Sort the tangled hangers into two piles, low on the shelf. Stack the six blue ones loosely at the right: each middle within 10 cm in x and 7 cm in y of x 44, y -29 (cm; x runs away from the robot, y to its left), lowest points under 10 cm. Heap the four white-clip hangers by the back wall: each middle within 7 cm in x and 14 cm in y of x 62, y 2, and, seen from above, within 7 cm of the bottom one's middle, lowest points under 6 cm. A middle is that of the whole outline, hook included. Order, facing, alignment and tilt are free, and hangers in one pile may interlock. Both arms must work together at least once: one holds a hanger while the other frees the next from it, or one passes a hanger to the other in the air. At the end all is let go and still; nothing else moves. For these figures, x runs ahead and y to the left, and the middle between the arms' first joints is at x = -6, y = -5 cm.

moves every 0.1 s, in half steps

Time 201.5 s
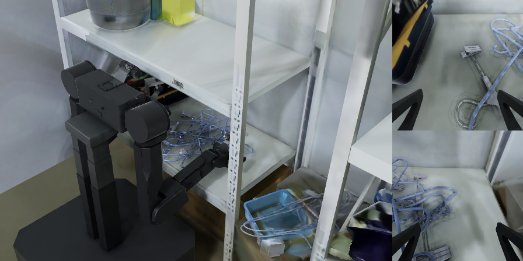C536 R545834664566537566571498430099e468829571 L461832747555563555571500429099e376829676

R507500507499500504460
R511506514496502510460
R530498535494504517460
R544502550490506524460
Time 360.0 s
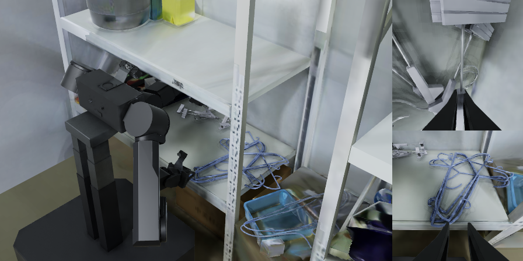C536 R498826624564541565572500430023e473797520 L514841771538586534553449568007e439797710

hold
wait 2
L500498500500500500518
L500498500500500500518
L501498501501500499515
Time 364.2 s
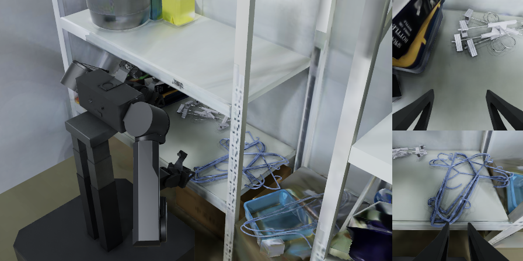C536 R498826624564541565572500430023e473797520 L456821747548571551576496435069e368771744

L497482497506506500500
L499486493506508500500
L500482492508512500500
L497484494506508500500
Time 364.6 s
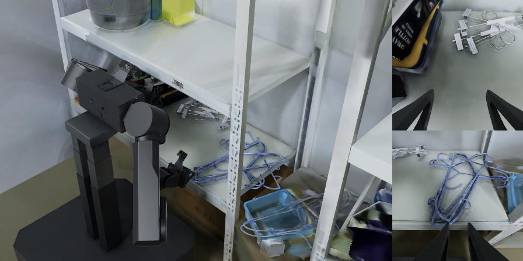C536 R498826624564541565572500430023e473797520 L454821746549571551573500431069e367769745

L501486499
L508486497
L508488497
L508486497
L508488497
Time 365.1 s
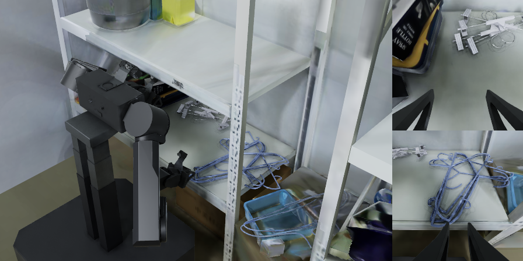C536 R498826624564541565572500430023e473797520 L454820746549570551572500431069e366768745

L507488499
L504494499
L503496500
hold
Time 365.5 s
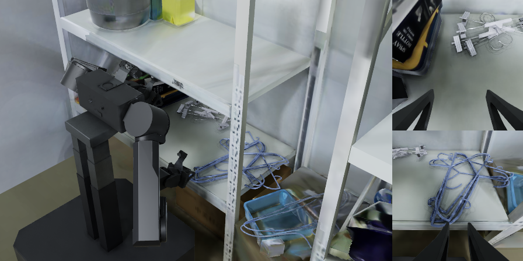C536 R498826624564541565572500430023e473797520 L454819745550570551572500430069e366768745

hold
hold
hold
hold
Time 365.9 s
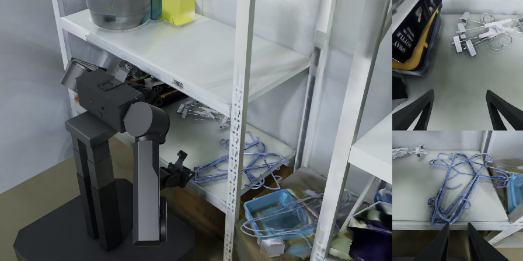C536 R498826624564541565572500430023e473797520 L454819746550570551572500430069e366768745

hold
hold
hold
hold
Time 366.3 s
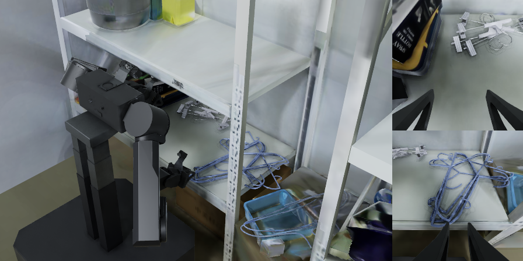C536 R498826624564541565572500430023e473797520 L454819746550570551572500430069e366768745

hold
hold
hold
hold
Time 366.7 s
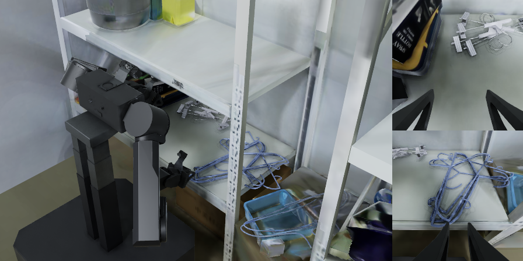C536 R498826624564541565572500430023e473797520 L454819746550570551572500430069e366768745

done
